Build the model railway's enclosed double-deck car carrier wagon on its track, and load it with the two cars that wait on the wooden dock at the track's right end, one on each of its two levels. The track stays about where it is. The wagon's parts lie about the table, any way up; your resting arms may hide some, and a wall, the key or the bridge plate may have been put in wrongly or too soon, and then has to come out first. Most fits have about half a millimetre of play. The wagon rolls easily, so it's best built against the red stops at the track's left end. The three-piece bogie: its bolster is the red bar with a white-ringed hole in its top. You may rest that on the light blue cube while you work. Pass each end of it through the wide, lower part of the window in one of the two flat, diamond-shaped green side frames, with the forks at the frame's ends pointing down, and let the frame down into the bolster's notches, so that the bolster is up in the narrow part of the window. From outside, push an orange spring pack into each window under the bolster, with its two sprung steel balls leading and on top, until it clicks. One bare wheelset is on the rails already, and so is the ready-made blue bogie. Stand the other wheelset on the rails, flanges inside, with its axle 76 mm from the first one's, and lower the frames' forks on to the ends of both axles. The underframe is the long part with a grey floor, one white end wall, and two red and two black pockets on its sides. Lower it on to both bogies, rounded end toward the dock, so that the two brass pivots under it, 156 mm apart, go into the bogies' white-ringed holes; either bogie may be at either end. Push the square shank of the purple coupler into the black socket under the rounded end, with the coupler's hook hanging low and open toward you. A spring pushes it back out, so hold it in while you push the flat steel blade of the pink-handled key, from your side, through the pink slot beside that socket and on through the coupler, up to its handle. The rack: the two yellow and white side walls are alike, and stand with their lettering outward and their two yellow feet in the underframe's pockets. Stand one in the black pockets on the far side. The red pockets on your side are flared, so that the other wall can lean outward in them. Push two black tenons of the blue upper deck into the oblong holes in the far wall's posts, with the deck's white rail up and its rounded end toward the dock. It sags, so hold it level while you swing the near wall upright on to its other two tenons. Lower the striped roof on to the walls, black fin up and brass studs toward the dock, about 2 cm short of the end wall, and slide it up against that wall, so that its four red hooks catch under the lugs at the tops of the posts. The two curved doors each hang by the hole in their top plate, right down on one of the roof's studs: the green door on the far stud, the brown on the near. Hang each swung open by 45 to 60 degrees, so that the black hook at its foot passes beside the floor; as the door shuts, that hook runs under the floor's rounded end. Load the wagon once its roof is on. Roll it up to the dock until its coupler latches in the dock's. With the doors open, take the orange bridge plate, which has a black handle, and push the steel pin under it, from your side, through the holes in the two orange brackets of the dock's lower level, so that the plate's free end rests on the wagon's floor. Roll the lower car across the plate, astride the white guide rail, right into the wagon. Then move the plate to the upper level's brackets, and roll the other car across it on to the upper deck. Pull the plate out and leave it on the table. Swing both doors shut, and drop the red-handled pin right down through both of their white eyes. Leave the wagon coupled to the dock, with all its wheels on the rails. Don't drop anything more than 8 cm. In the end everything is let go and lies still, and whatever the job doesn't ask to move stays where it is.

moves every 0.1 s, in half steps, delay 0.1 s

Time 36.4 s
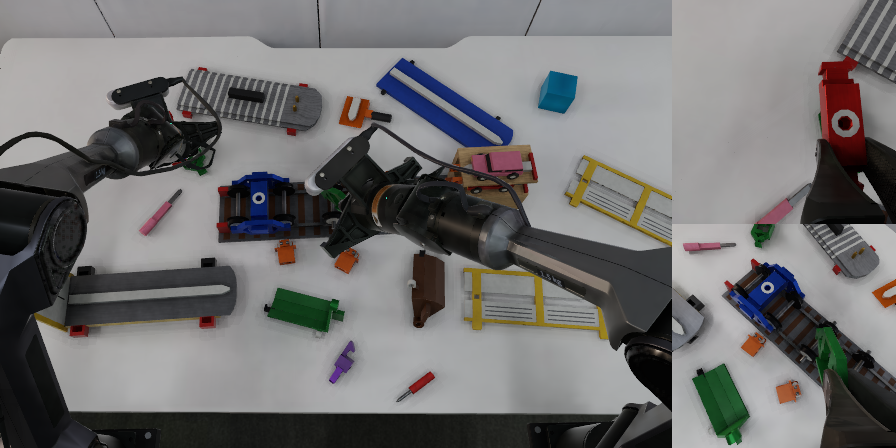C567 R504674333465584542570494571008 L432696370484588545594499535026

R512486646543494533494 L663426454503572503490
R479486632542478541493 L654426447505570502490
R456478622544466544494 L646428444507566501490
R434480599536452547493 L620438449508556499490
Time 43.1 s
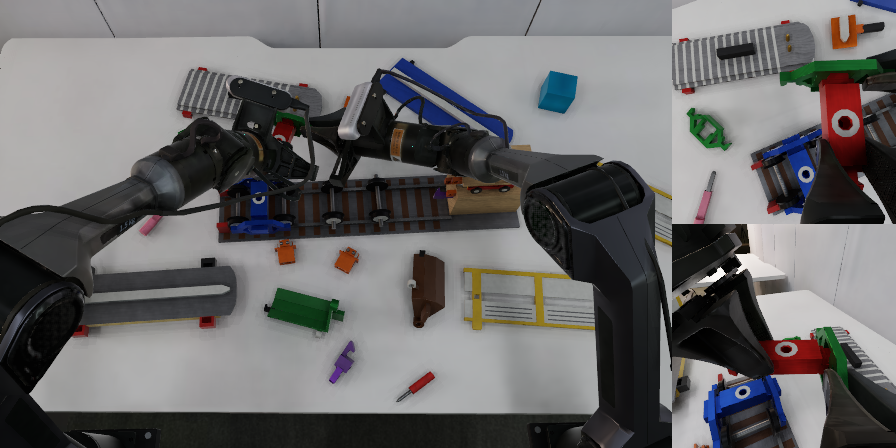C567 R489676366409527531533501595008 L477676354517586548594500466026

R502522504
R502516504
R502510505
R502506504
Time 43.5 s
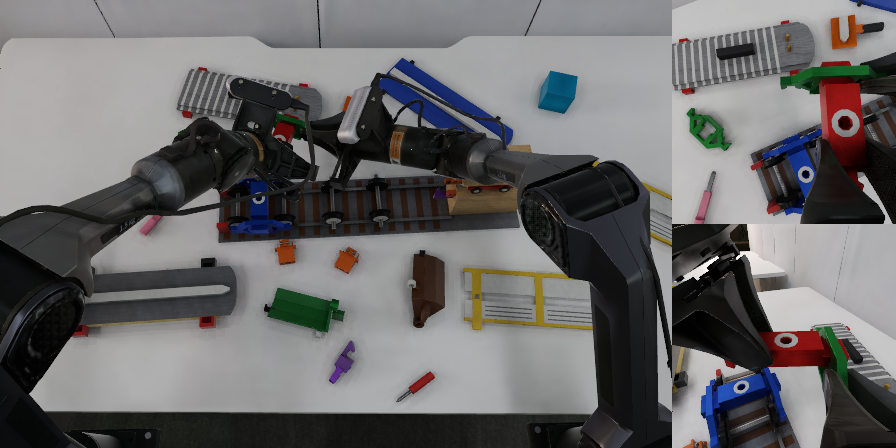C567 R489679366409527531533500594008 L477676354517586548594500466026

R502504504
R502504504
R502504504
R503504503
R503502503
hold
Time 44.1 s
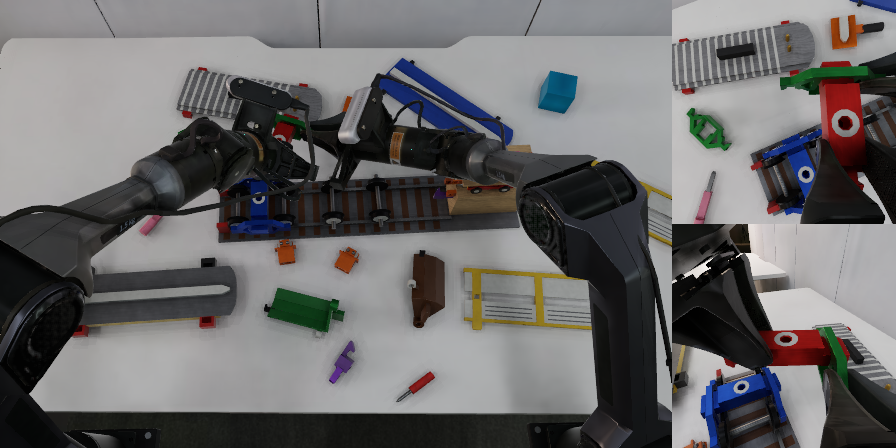C567 R489679366409526531532501595008 L477676354517586548594500466026

hold
hold
R500502500500500500528
R500502500500500500528
R500502500500500500519
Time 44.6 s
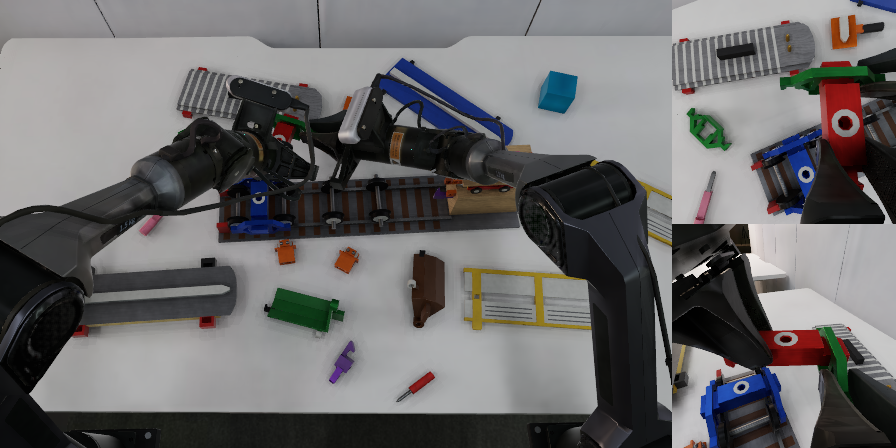C567 R489679366409526531532501595023 L477676354517586548594500466026

hold
hold
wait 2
R516496493
R530492489
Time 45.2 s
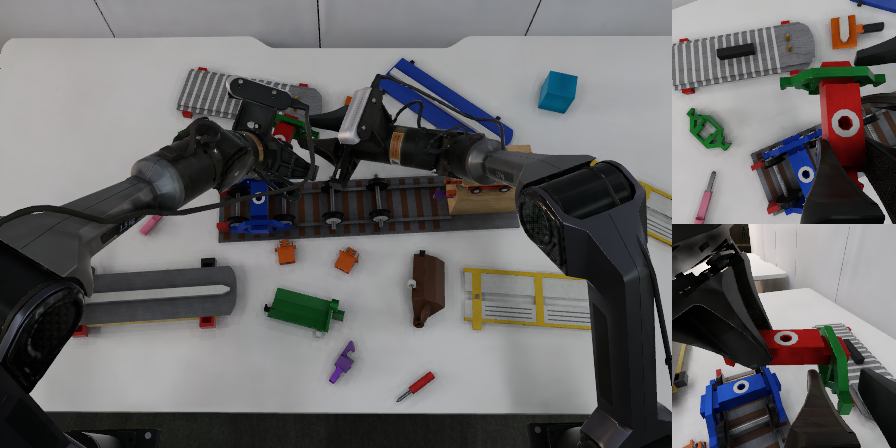C567 R489679366408526531532501595034 L477676354517586548594500466026

R537492486
R528490490
R521488488
R519490487
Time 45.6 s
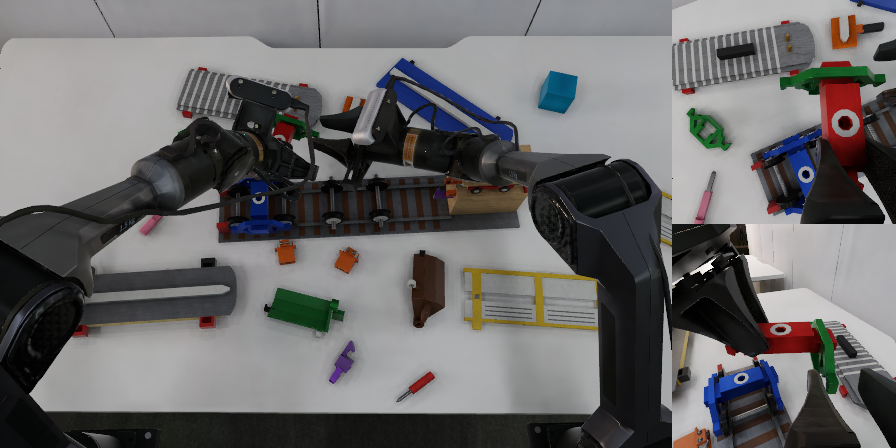C567 R494679366409526532533502594034 L477676354517586548594500466026

R520492485
R520492485
R520492487
R519492487
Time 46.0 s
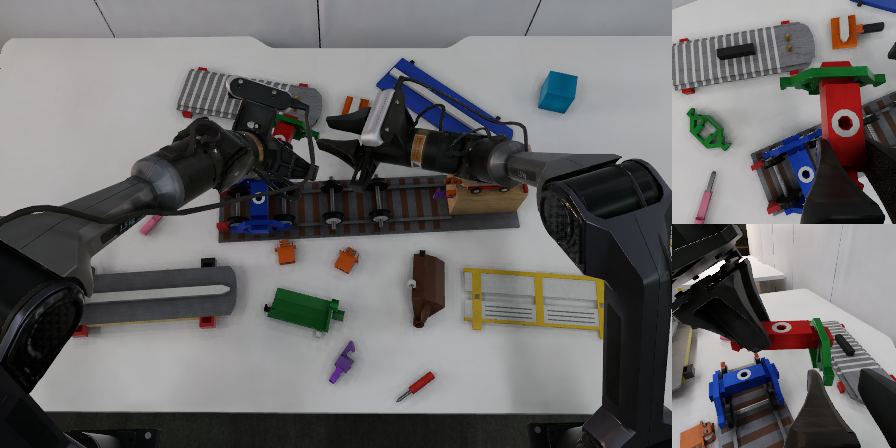C567 R496678365409525532533502594034 L477676354517586548594500466026

R516492486
R510494487
R506496489
R502498490
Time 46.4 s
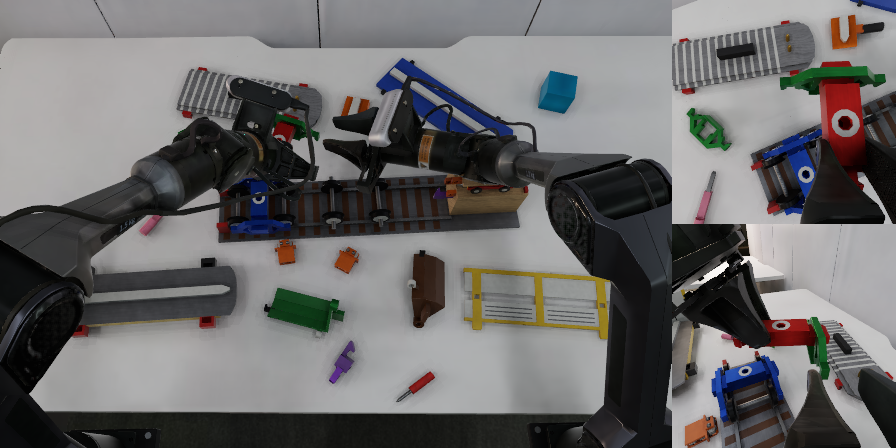C567 R498677364409525532533502594034 L477676354517586548594500466026

R503498492
R503498492
R503498492
R501498493
R500498496
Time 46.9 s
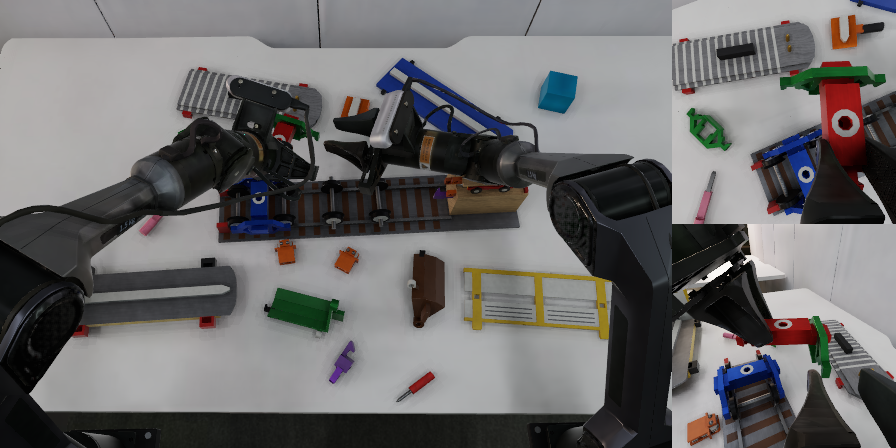C567 R499677363409526531533501595034 L477676354517586548594500466026

hold
hold
hold
R491504480497498499525 L502484499
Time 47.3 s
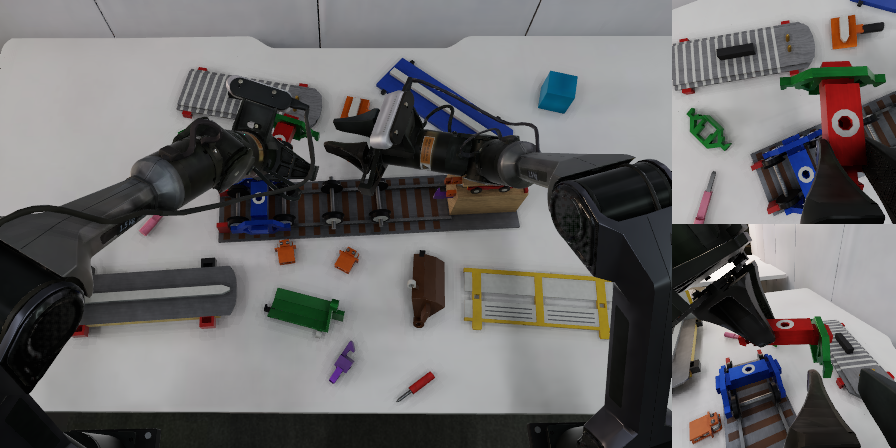C567 R499677363408526531532501595034 L477676354517586548594500466026

R483506462495494498525 L502468499501500497490
R468520433488492492513 L500454500
R455530413482492488500 L499446498
R446550397472496477500 L497448497498500501490
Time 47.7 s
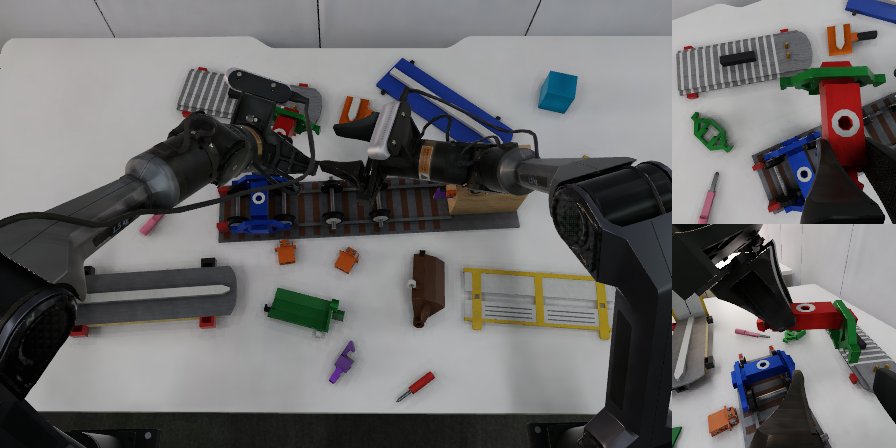C567 R497678356408529527529504596058 L477672355518585549594500466026

R447566394465504470500 L491450495496498502490
R453574409459518461500 L491468495
R460574419456528456500 L493484494
R467564436456538456500 L496496495
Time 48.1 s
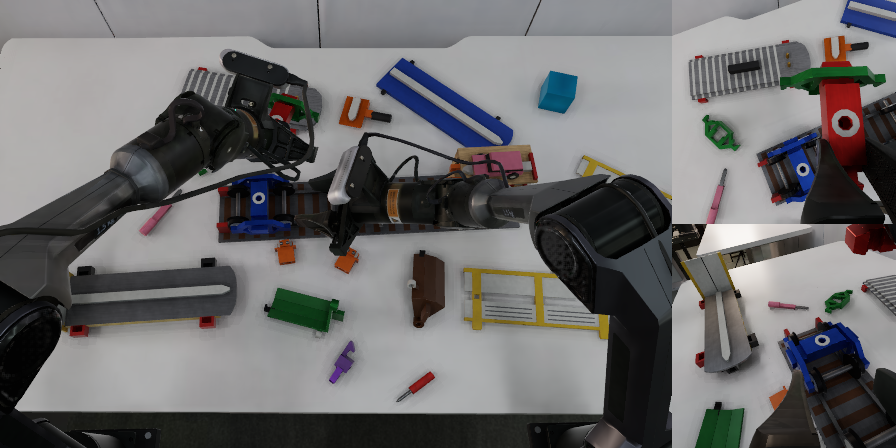C567 R488687337415548520531515594058 L477664355518585549594500466026

R471552445459546457500 L497500497
R479538457463552462500 L497498497
R483528466468556466500 L497498499
R488516477475568467500
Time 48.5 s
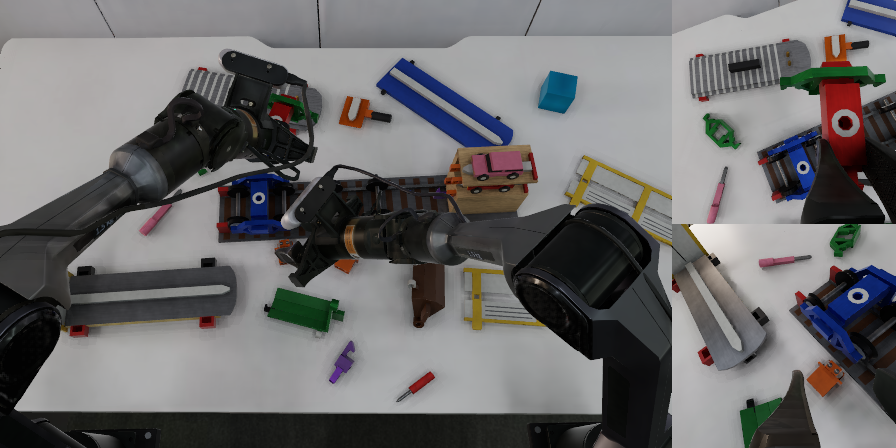C567 R483695327434571524555523580058 L477664354517586549594500466026

R491510484478578466500
R498506486487584466500
R505506487493586468500
R510514489500576470500
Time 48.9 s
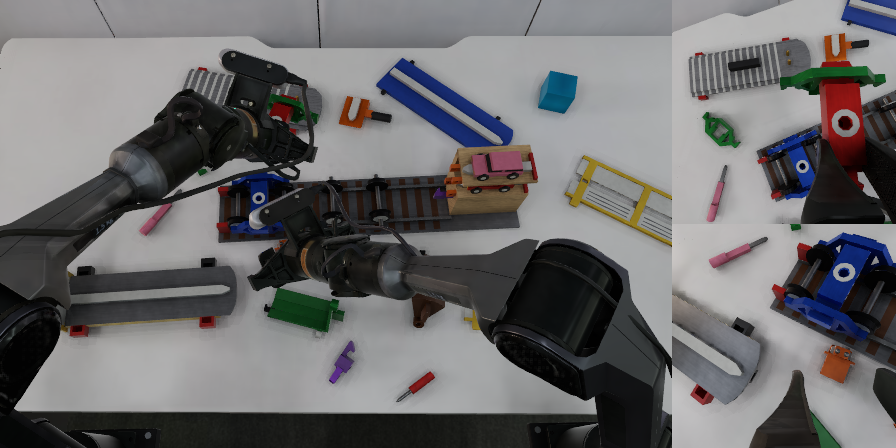C567 R480695323460584538585518550058 L477664354517586548594500466026

R515520489502566471500
R516526491499550478500
R512528493500536485500
R510524498498522490500
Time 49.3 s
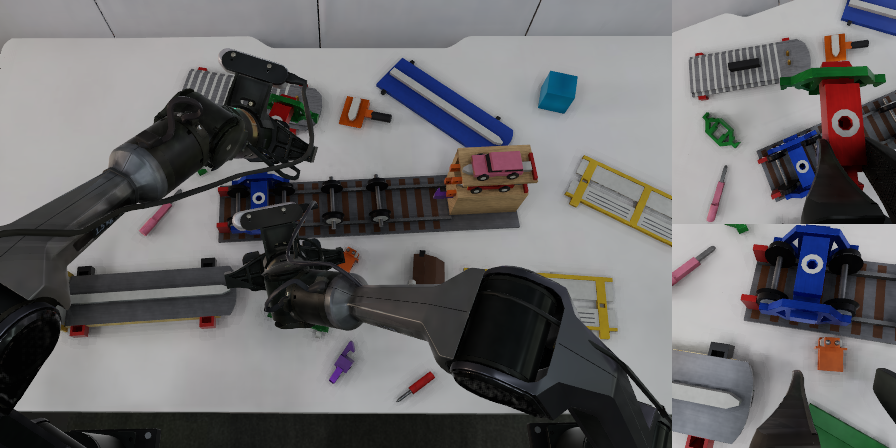C567 R479696321483586547597507523058 L477664354517586548594500466026

R507520501499514494500
R506514499500508496500
R506510499500506496500
R506508499500506496500
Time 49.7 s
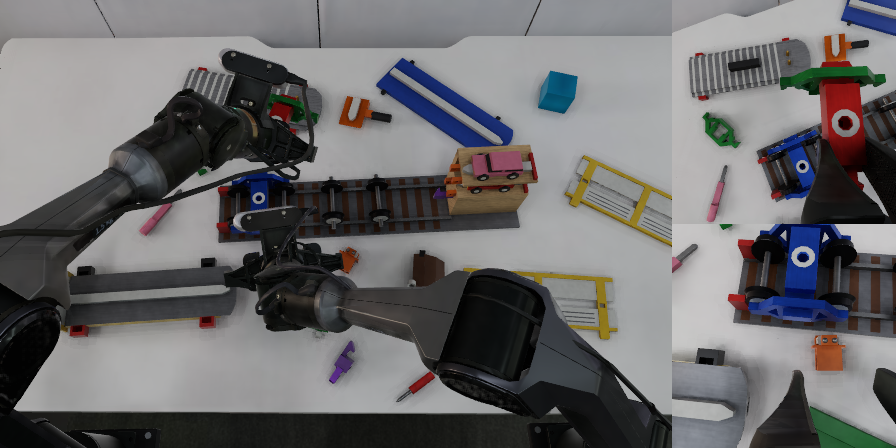C567 R480699321488587548599504516058 L477664354517586548594500466026

R506508499500504496500
R506508499500504496500
R506508499500504496500
R504506500500504496500
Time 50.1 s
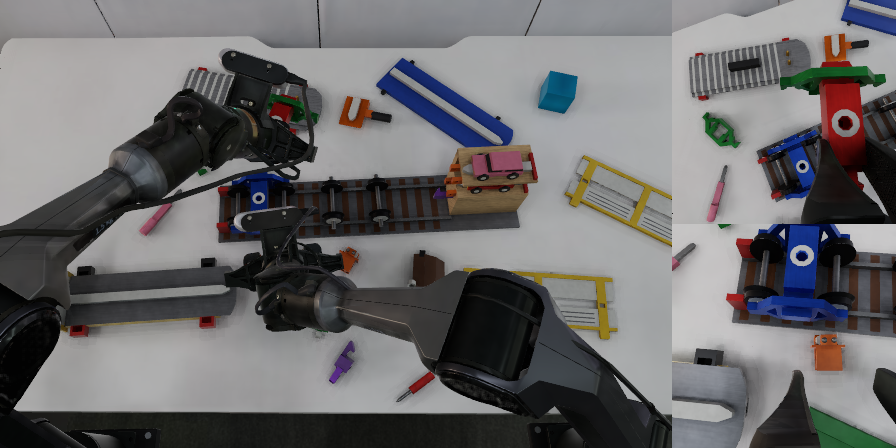C567 R480699321489587548599504516058 L477664354517586548594500466026

hold
hold
hold
hold
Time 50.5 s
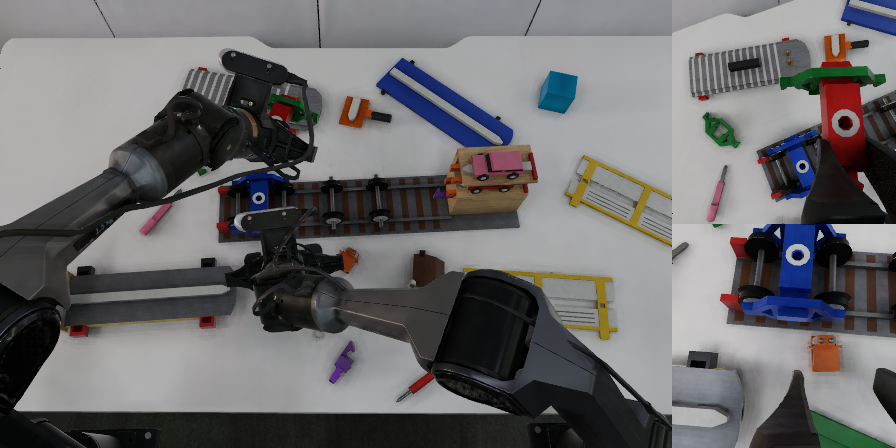C567 R480700322491587548599502514058 L477664354517586548594500466026

hold
R501508502
R499516507
R499526512
R497528517
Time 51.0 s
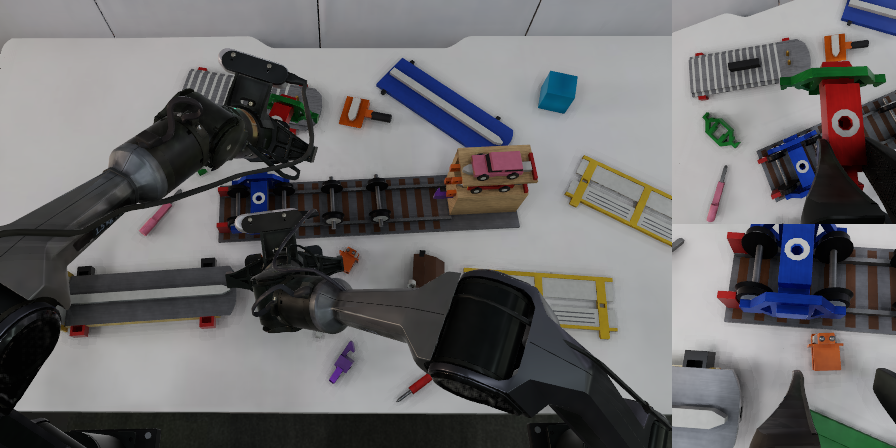C567 R481702321492587548599502514058 L477664354517586548594500466026

R497520517
R493514518
R493512518
R493512518
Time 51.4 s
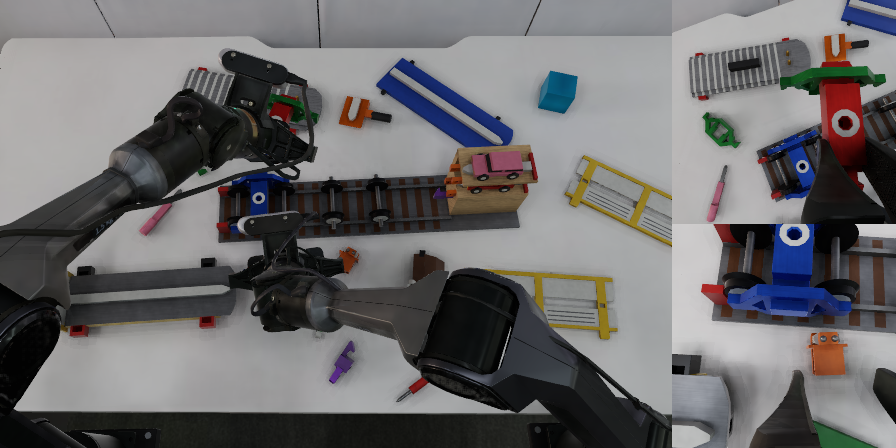C567 R481706322494588547599500513058 L477664354517586548594500466026

R494512516
R494512516
R492510517
R492508517
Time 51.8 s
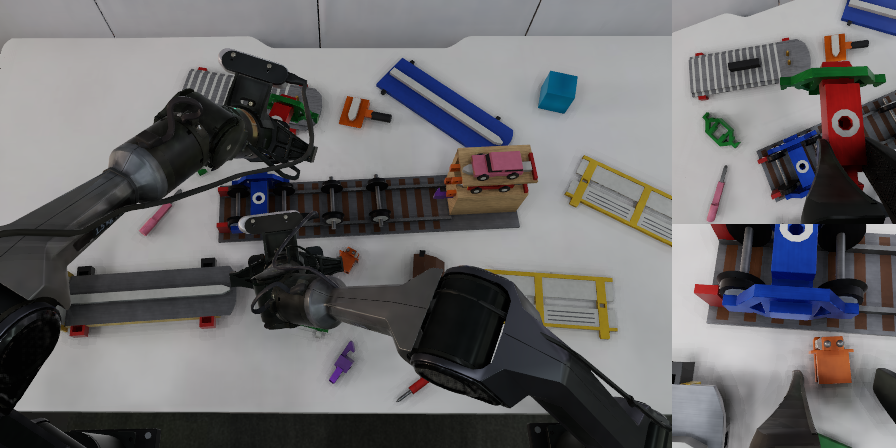C567 R481708323494588547599500513058 L477664354517586548594500466026

R493504514
R496500511
R495498509
R495498509
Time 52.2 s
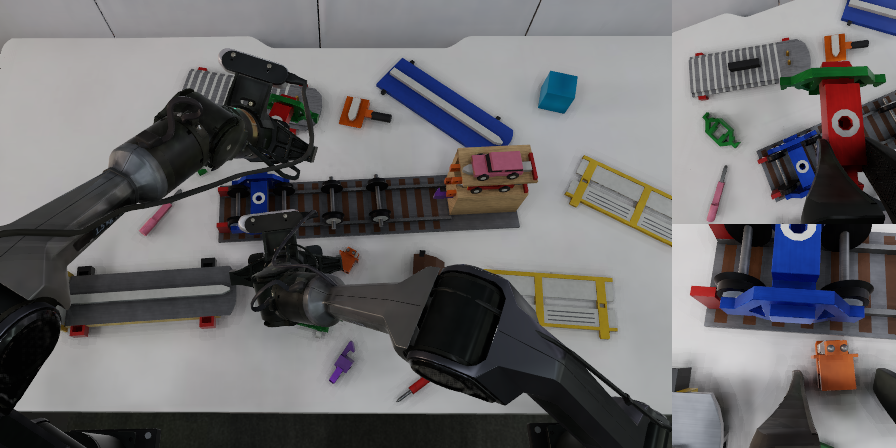C567 R480709324493588548599501513058 L477664354517586548594500466026

R496498506
R498498505
R499500503499498498460
R500500500499498498460
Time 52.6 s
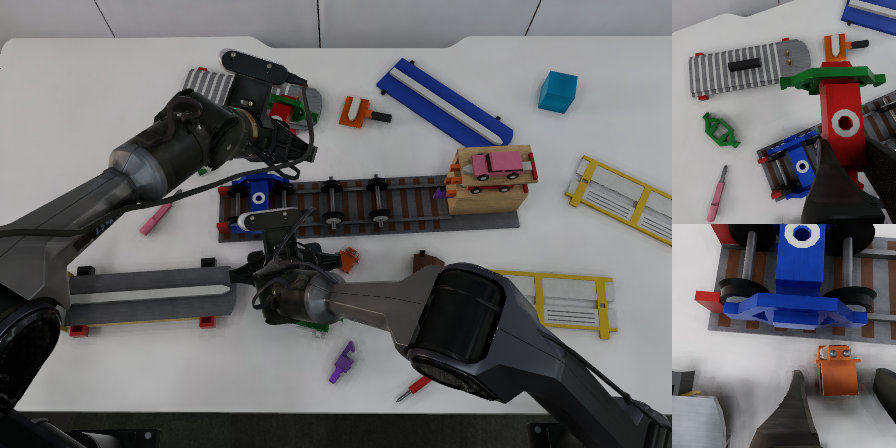C567 R480709325492587548599502514051 L477664354517586548594500466026

R500500500499500498460
R501502497500500500475
R501502497500500500476
R501502497498500501476
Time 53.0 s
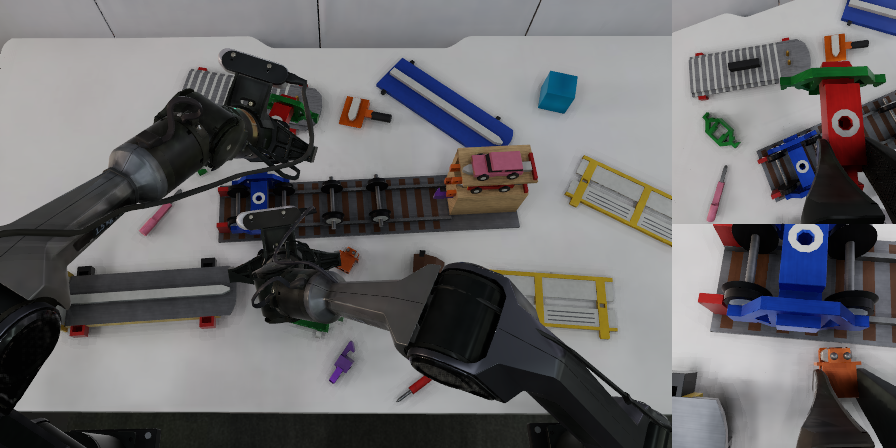C567 R480709326492587548599502515025 L477664354517586548594500466026

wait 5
R503488497
R503476497496500502490
R508464492490500507490
R509454491484500514490
R512452493477498521490 L502492484500512511490
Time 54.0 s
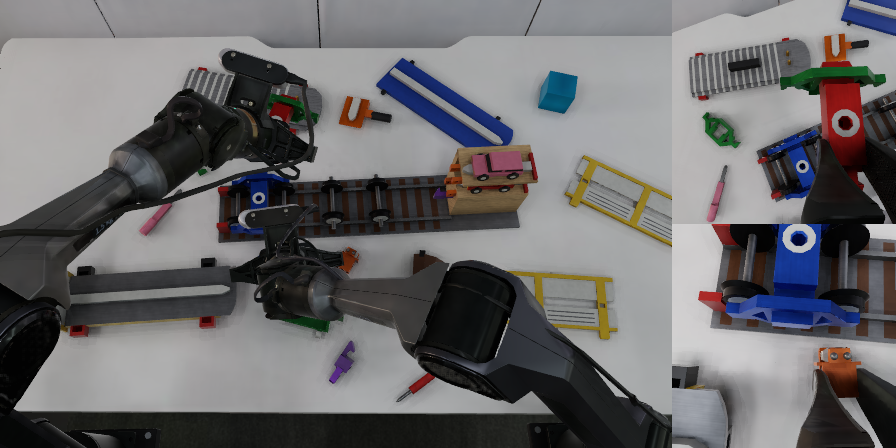C567 R481706325491589545599503514025 L477664354517586548594500466026

R513454494473496527490 L501484469502522519490
R513456499475492528490 L488468453506536533490
R509454505481490530490 L475458443510548542490
R506454513490486526490 L443444440518554551490
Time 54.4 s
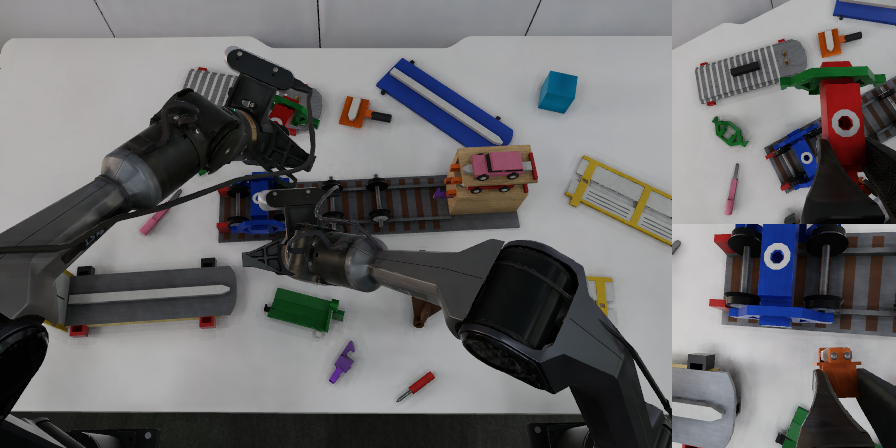C567 R484700324478593530597518514025 L476659350515586549589510455026

R502452519497484523490 L420434442524556555490
R502454523504480518490 L399424440532556553490
R501454528509478516490 L390420439538556551490
R503456531514474511490 L408448429535554539490
